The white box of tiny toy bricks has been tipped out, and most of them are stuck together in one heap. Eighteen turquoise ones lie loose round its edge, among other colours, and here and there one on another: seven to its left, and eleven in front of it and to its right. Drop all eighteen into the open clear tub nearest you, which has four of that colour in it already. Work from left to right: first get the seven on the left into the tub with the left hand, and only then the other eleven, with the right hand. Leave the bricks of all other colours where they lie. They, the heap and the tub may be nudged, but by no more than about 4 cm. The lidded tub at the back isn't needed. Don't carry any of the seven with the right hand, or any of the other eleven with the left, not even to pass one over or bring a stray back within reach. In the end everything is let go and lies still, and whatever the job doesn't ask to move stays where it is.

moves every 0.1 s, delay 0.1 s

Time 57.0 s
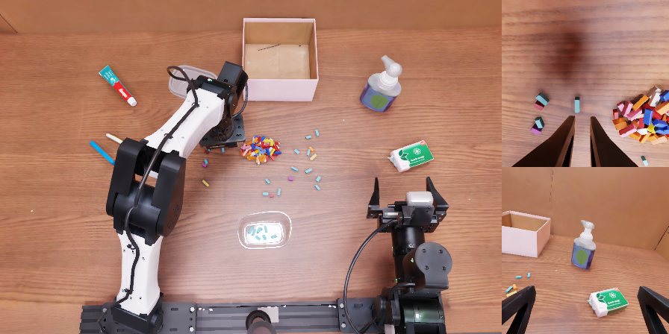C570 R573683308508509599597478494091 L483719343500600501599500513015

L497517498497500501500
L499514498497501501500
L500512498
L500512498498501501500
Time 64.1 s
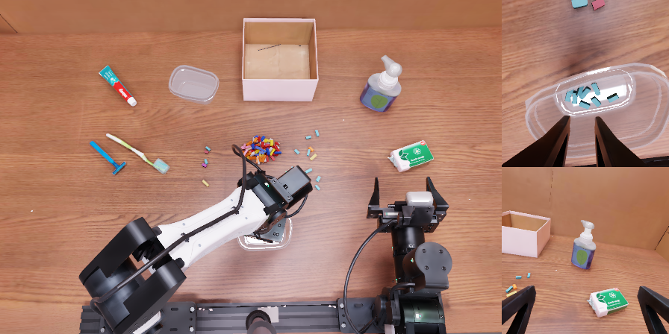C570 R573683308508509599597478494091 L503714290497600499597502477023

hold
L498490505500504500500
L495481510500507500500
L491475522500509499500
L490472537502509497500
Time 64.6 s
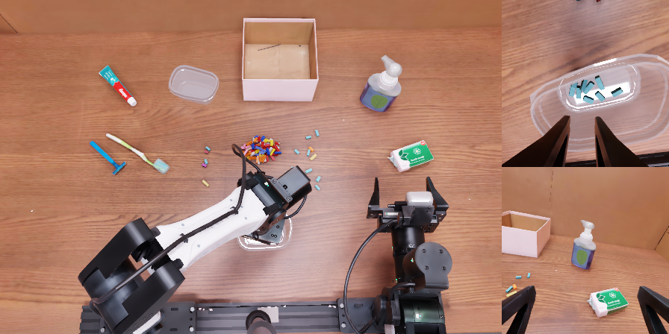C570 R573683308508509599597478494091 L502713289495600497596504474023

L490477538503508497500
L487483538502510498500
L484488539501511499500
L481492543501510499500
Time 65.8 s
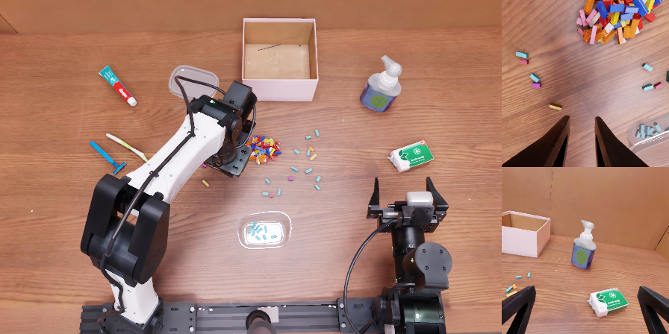C570 R573683308508509599597478494091 L485707325500600500590500456023

L479516537499510501500
L483513527498509502500
L487513523500508501500
L488514521501507501500
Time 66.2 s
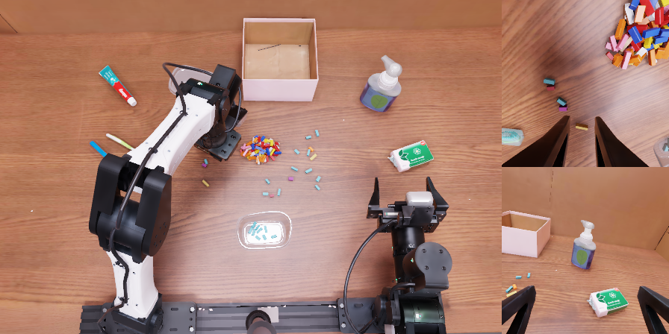C570 R573683308508509599597478494091 L479711335499600500586500449023

L488516520501505501500
L488516520500504501500
L489513518500504501500
L491511517501503500500
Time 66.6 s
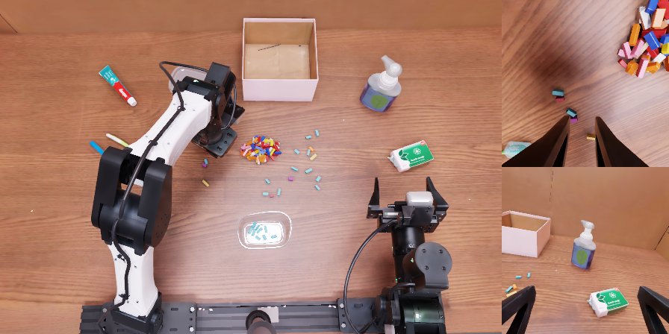C570 R573683308508509599597478494091 L477715338500600500584500445023

L492510516502503500500
L492510515
L491512514
L491512513
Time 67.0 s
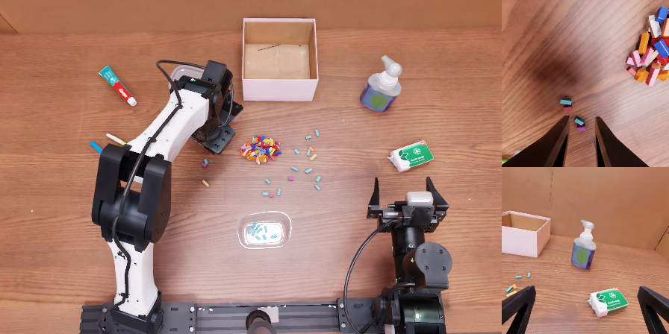C570 R573683308508509599597478494091 L476716341500600502583501444023

L492510512
L493507511
L494505511
L494505510
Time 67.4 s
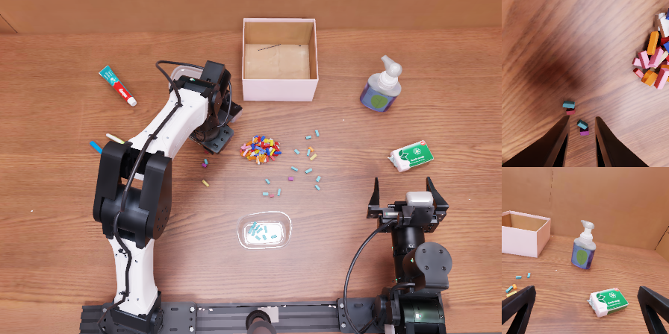C570 R573683308508509599597478494091 L476717341500600502582501443023

L494506510
L495506506
L497503503
L499500502
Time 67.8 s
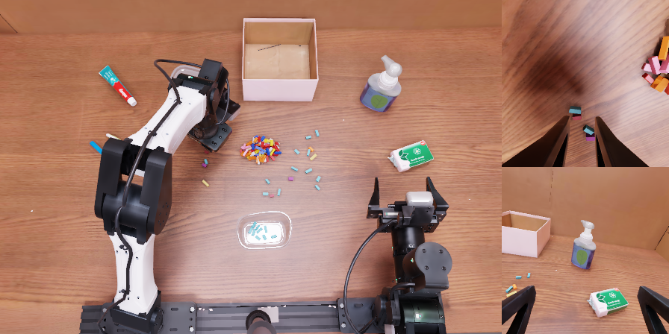C570 R573683308508509599597478494091 L474719343500600501582501443023

L500499502
hold
hold
hold
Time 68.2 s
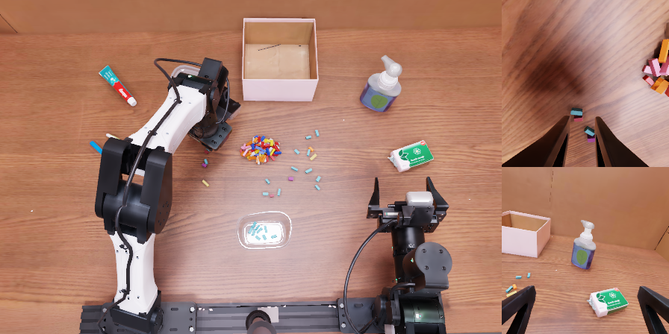C570 R573683308508509599597478494091 L474719344500600502582501443023

hold
L496507501499503501500
L493513502498506501500
L494516500497509501500
L496515498497511501500
L499512497497509501500
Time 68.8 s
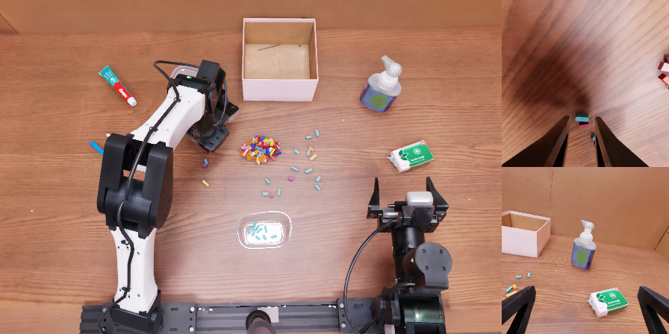C570 R573683308508509599597478494091 L472723344499600499579500439023

L500511496497506500500
L500510496497503500500
L500508497
L501505498499501500495
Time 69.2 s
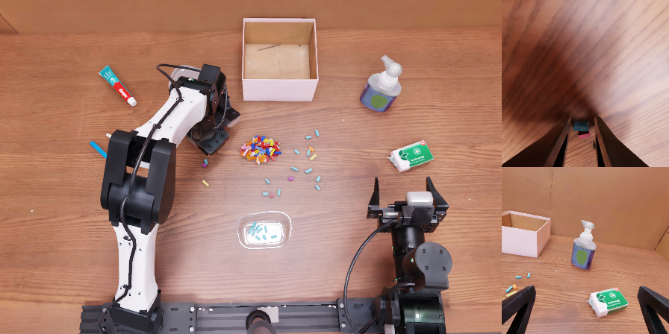C570 R573683308508509599597478494091 L472726343498600497575499434023

L501504498499501500495
L501504497499501500494
L501504497498500500494
L501504497498500500494
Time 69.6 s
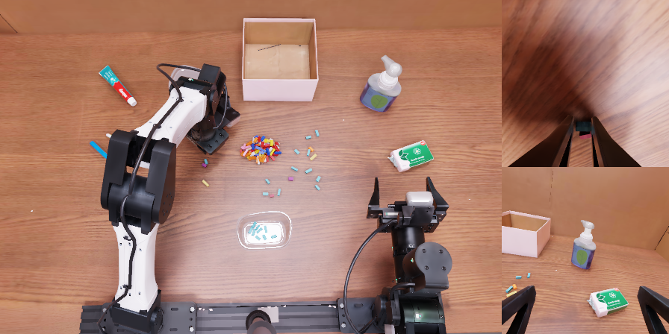C570 R573683308508509599597478494091 L472726344497600497575500434016

L502504496498500499495
L501504496498500499495
L501504495
L502504496
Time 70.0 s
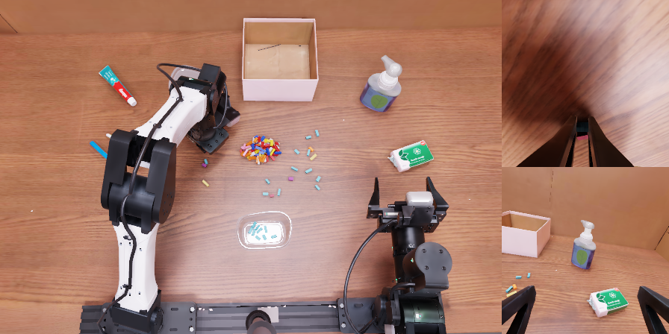C570 R573683308508509599597478494091 L472726344497600497575500434011

L501504496498500499507
L502497498500500499500
L502491500502500498500
L502483500503500498500
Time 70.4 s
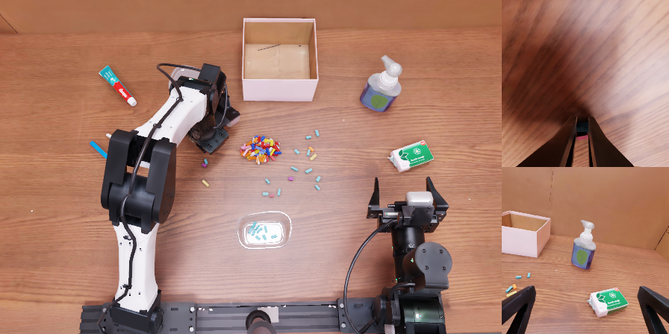C570 R573683308508509599597478494091 L472726344497600497575500434012

L502475500504500498500
L502465498505500498500
L501455497506500497500
L501456500508500498500
L502464503508500498500
L501475502506500499500
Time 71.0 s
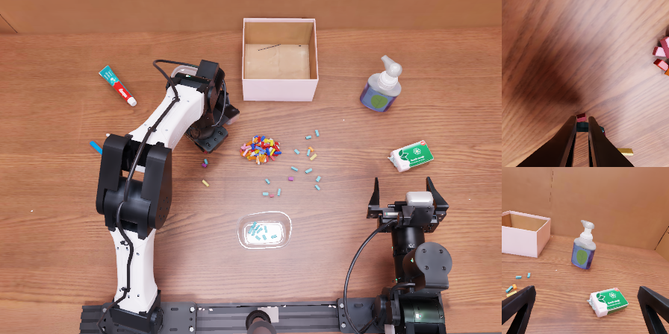C570 R573683308508509599597478494091 L472720343499600498575500434012

L500481500504500499500
L500481500504500499500
L500481500504500499500
L500482501504500499500
L500486501503500500500
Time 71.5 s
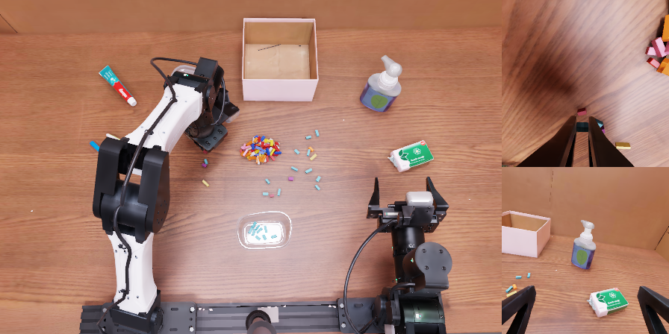C570 R573683308508509599597478494091 L472717343499600501575501434012

L500494500
hold
hold
hold
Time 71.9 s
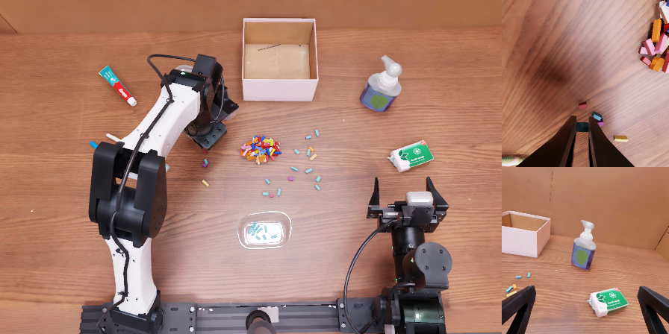C570 R573683308508509599597478494091 L472714343500600502575502434012

hold
L506494489500495500500
L513488477500491500500
L513486479500490500500
L519484478501490500500
L521488473501489500500
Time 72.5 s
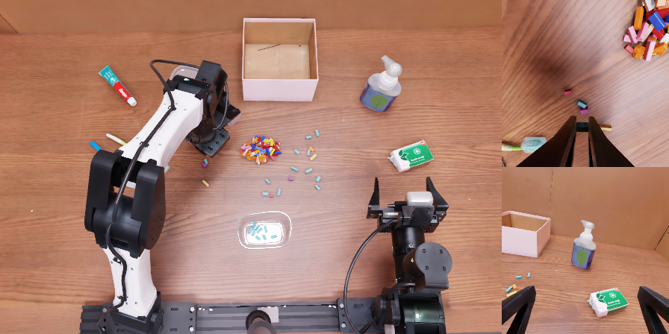C570 R573683308508509599597478494091 L474711337499600501579501439012

L523490466500488500500
L518491476500490500500
L517492477501489500500
L518495472500488500500
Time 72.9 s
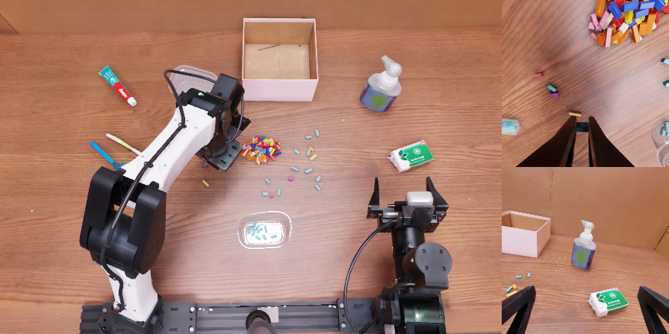C570 R573683308508509599597478494091 L481708327499600501584501445012

L522495465500487500500
L518495476501489500500
L518496476501488500500
L519499473500488500500
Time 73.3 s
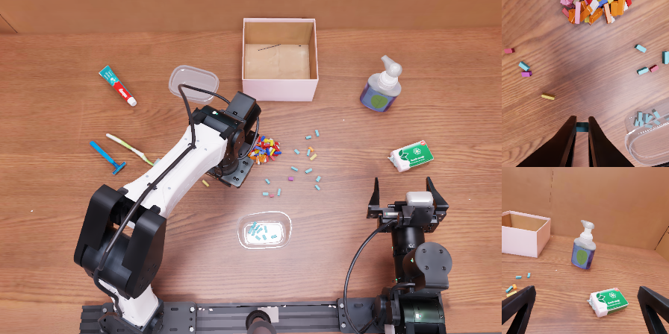C570 R573683308508509599597478494091 L487706317499600500588501453012

L523500466500487500500
L518500476501489500500
L518502477501488500500
L519505474501487500500
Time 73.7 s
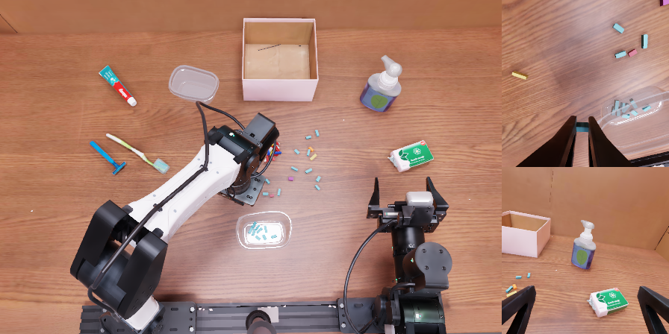C570 R573683308508509599597478494091 L492706307498600499592501461012

L522506469501487500500
L518504476501489499500
L515507483501489499500
L512511487501490499500
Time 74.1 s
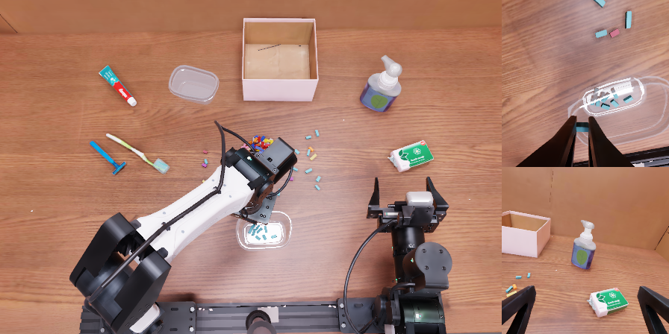C570 R573683308508509599597478494091 L498708298497600498595502469012

L511513487500491500500
L509511488500493500500
L508510491500494500500
L507509492500495500500
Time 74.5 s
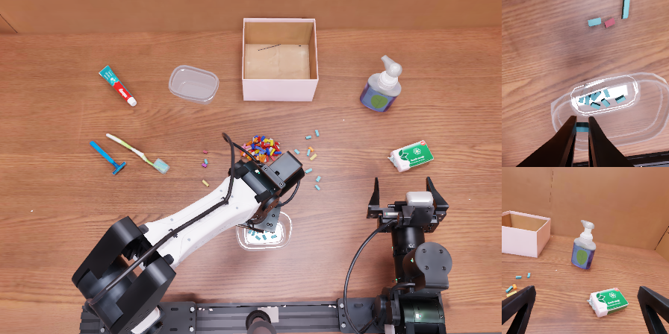C570 R573683308508509599597478494091 L501711293497600499597502476012

L507509493500496500500
L507509494500496500500
L507509494500496500500
L506509493500497500500
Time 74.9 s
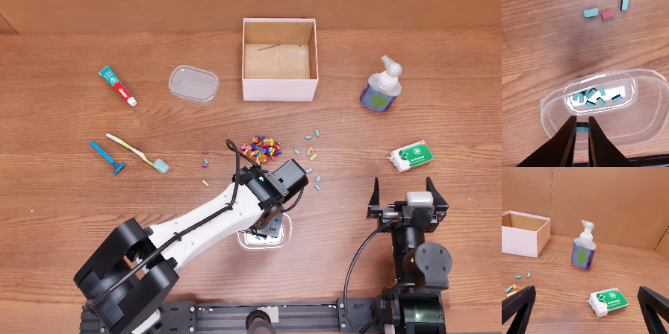C570 R573683308508509599597478494091 L502712291498600499598502480012

L505508495500498500514
L503507497499498501508
L503505499
L503505499
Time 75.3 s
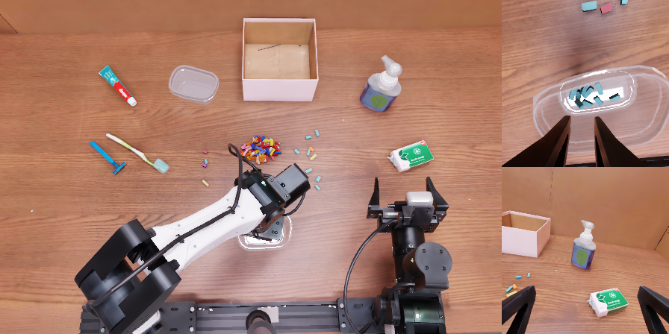C570 R573683308508509599597478494091 L503713290498600499598502482021

L503505499
L503505499
L503505499
L502504500
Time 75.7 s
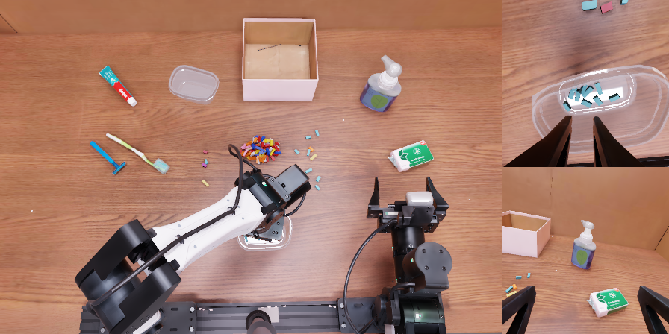C570 R573683308508509599597478494091 L503713290498600499598502482020

L502503501
L502501501
L502500501
L502499501
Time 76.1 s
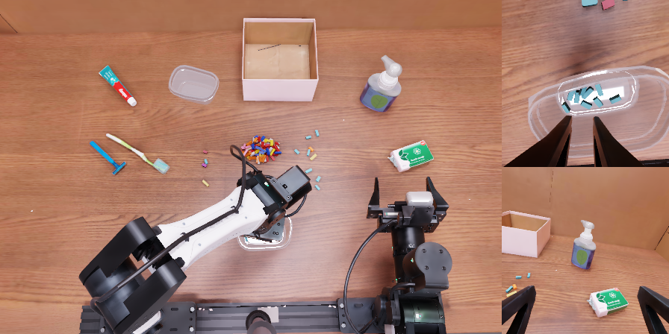C570 R573683308508509599597478494091 L503715290497600498598503482020

L502499501
L501499501
L501499501
L501499501
L501499501
L501499501
L501499501
L501499501
L499490505501496499495
L496481508501491499495
L488476518501488499494
L480475527501487499495
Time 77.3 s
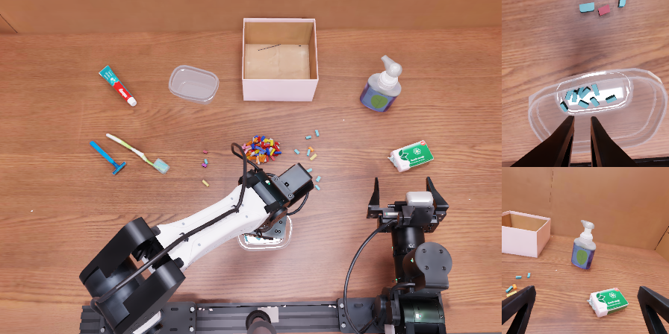C570 R573683308508509599597478494091 L504712291497600498599502485015

L481478527502489499500
L479483528502490499500
L476487530501491499500
L473489532501492500500
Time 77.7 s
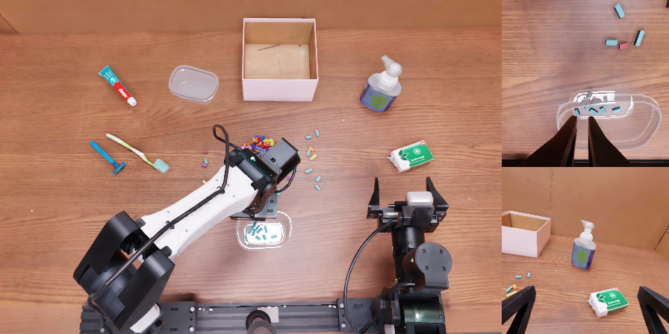C570 R573683308508509599597478494091 L498707300499600498600501499011

L473495533501492500500
L473501532499493501500
L472504529498493502500
L472506530498493502500
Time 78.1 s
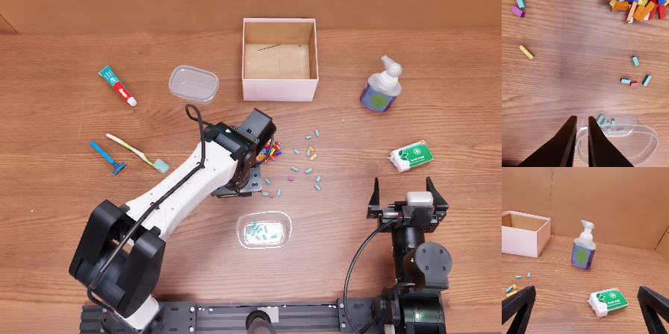C570 R573683308508509599597478494091 L491706312500600499599500511011

L471507530499493501500
L472508529499493501500
L472511528499493502500
L475513529499493501500
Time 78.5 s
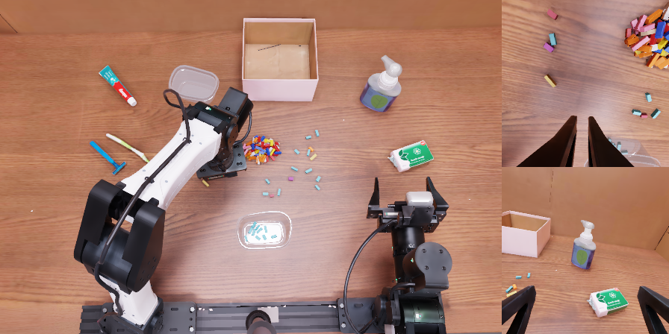C570 R573683308508509599597478494091 L483708322500600498598501521011

L476514528499494501500
L481510520500496501500
L484510515501497501500
L487510513502497500500
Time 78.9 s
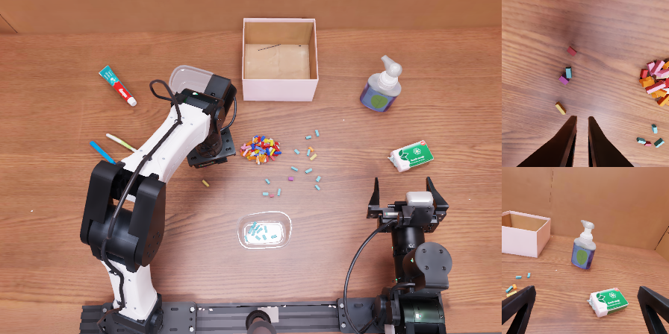C570 R573683308508509599597478494091 L477712330500600497596501528011

L486511513502496500500
L486511510501496501500
L487510506500497501500
L488510505
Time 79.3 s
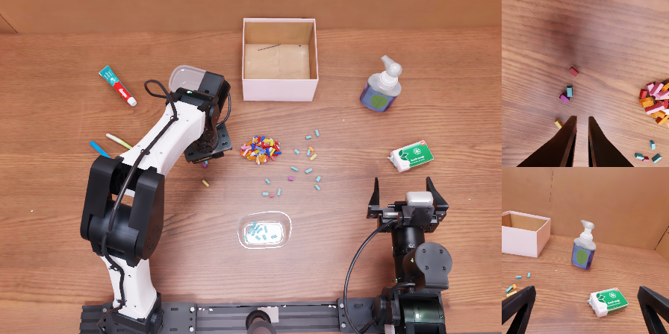C570 R573683308508509599597478494091 L475715334501600501595499531011

L488509504499497501500
L488509504499497501500
L488508505
L490507504500497501500
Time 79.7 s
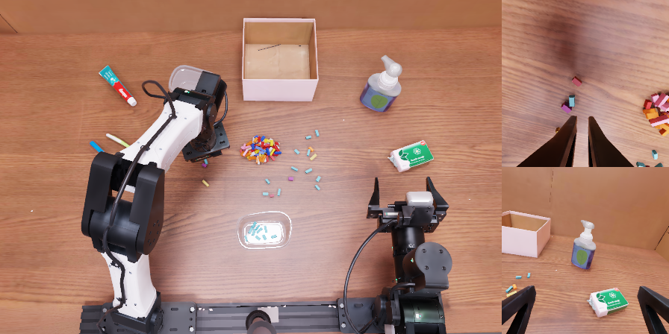C570 R573683308508509599597478494091 L474717336501600501594499533011

L491505503
L492504501
L492503500
L492503500
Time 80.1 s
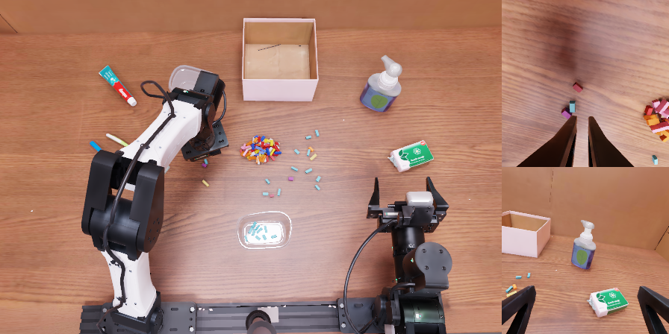C570 R573683308508509599597478494091 L473718337501600502594498533011

L492503499
L492503499
L493503499
L495503499
L497503498
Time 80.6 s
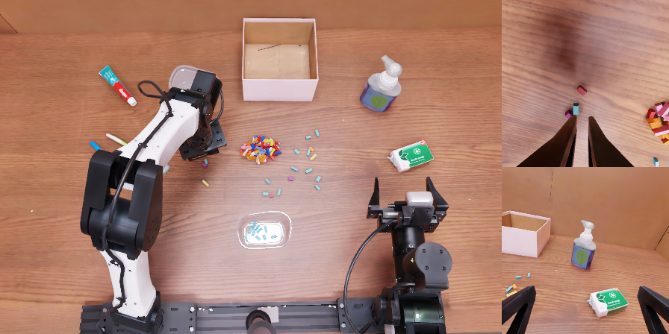C570 R573683308508509599597478494091 L472718337501600502594498535011

L498502498
L499501498
L499501498
L499501498
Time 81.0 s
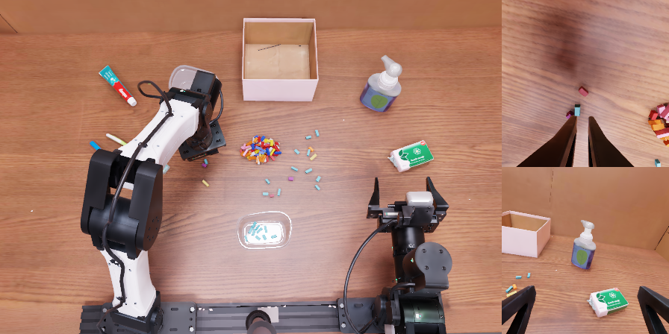C570 R573683308508509599597478494091 L472718337501600502594499535011

L499501498
L500501498
L500501498
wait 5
L499507500499501500500
L498513501498500501500
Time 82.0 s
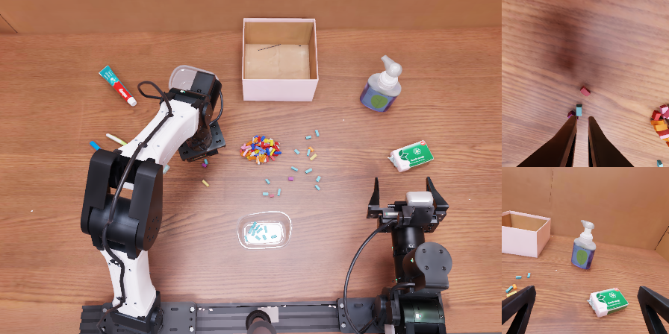C570 R573683308508509599597478494091 L471719337500600501594499535011

L498517499497501501500
L497517497496501501500
L498514497496501501500
L498513497496501501500
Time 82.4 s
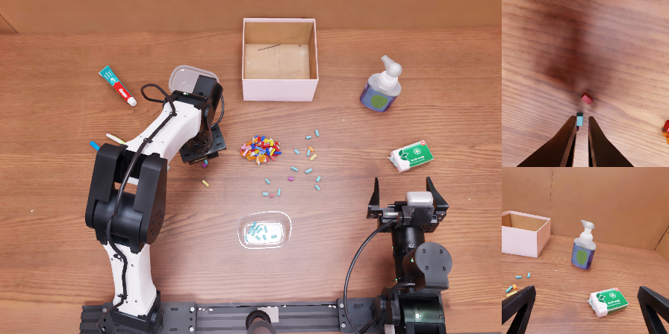C570 R573683308508509599597478494091 L471723336499600498594502535011

L498511498497501501500
L498508499
L498504500499501500495
L498504500499501500495
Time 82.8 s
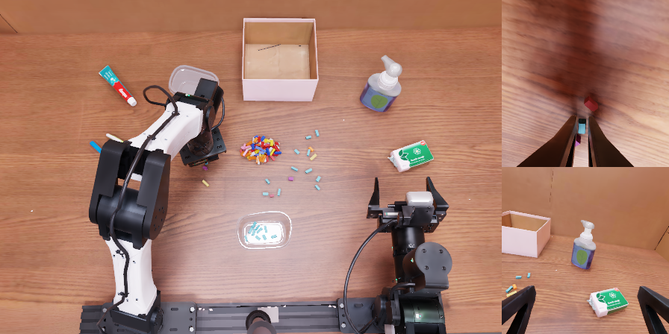C570 R573683308508509599597478494091 L471726335499600495594503535009

L498504499
L498504500
L498504499
L498504499
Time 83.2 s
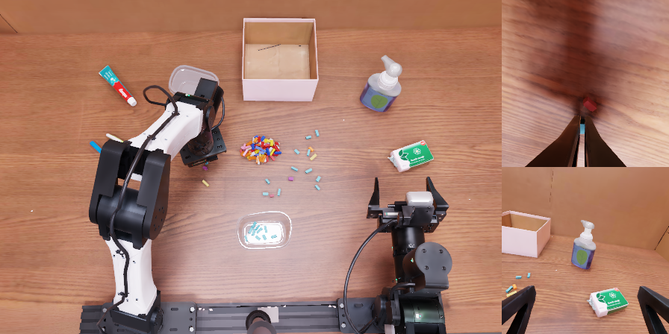C570 R573683308508509599597478494091 L471726335499600495594503535005

L499497502501501500500
L499491504503500500500
L499483504504500499500
L499475504505500499500
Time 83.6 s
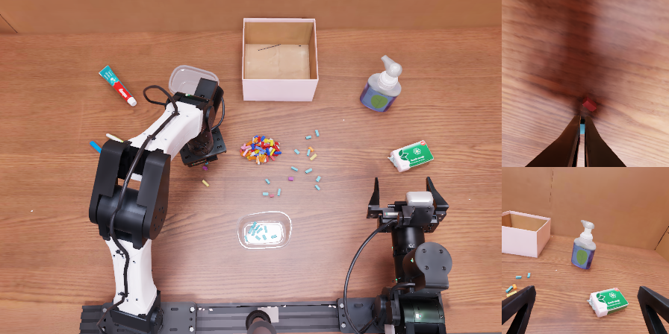C570 R573683308508509599597478494091 L471726335499600495594503534005

L499465502506500499500
L499455500507500498500
L501457502508500498500
L502466505508500498500
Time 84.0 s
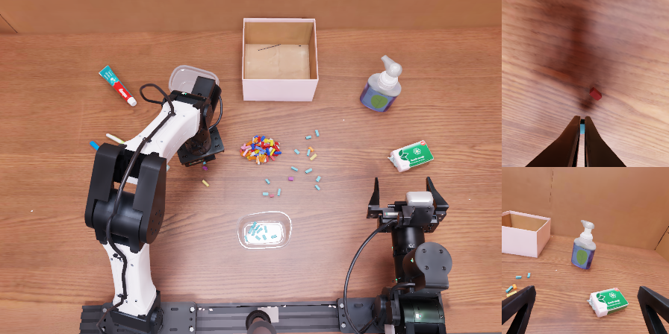C570 R573683308508509599597478494091 L470722334499600496594503534005

L503477504506500498500
L502482502504500499500
L502482502504500499500
L502482502504500499500
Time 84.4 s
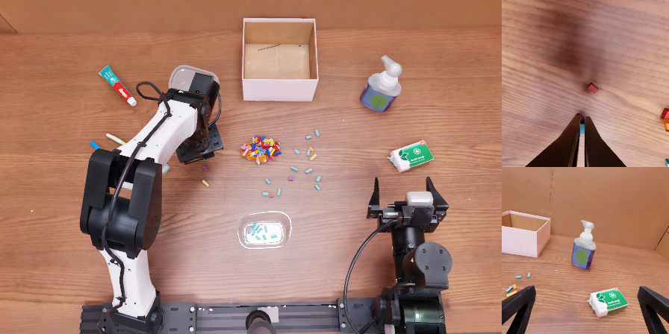C570 R573683308508509599597478494091 L470719335499600498594501534005

L503483503504500499500
L503487502503500499500
L502494502
L502498502
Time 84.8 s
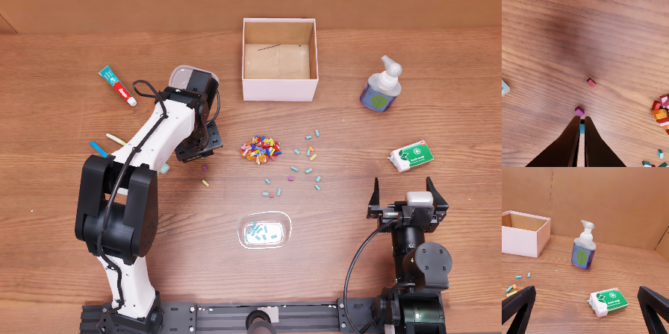C570 R573683308508509599597478494091 L470715335500600501594500534005

L502499501
L501499502
L501499502
L501499502
L501499502
L501499502
L501499502
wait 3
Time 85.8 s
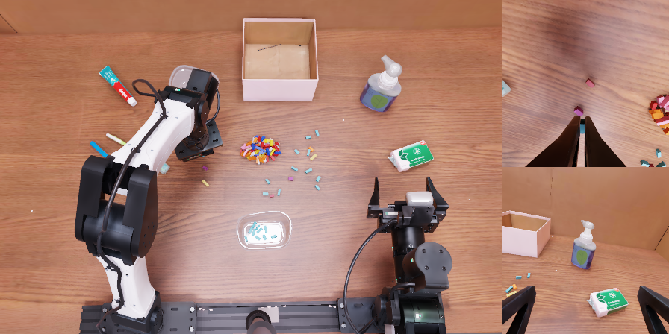C570 R573683308508509599597478494091 L470714336500600502594499534005

hold
L508494489500506500500
L516487479499512500500
L514487480500511500500
L518490473499512500500
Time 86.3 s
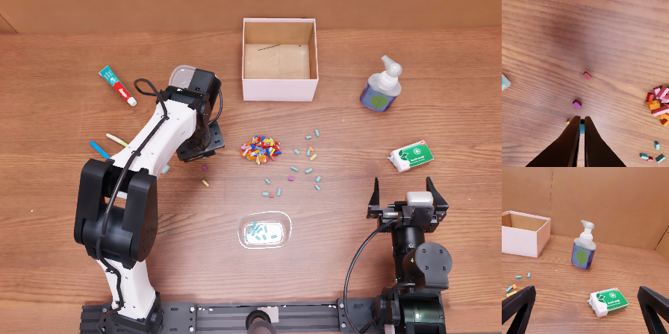C570 R573683308508509599597478494091 L472711334500600502595499530005

L519495465497513501500
L522497459496514502500
L525497458497515502500
L524498459498514501500
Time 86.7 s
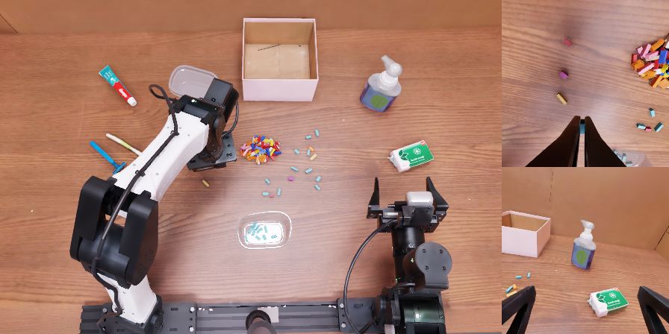C570 R573683308508509599597478494091 L480707325500600502598499518005

L522500459497514502500
L521502458497513502500
L521504458497513502500
L520506458497512502500
